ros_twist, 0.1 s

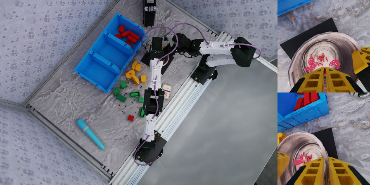R 273 -238 65, 67 18 -72, -7 -95 -31, 6. L 285 -158 78, 16 -34 -93, -38 -89 26, 2. Camera 87 285 1290, 11 -16 -98, -79 -61 1

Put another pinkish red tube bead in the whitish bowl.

right_twist: {linear: {x: 0.000, y: 0.000, z: 0.000}, angular: {x: 0.00, y: 0.00, z: 0.00}}
right_gripper: {position: 0.002}
left_twist: {linear: {x: 0.000, y: 0.000, z: 0.000}, angular: {x: 0.00, y: 0.00, z: 0.00}}
left_gripper: {position: 0.000}
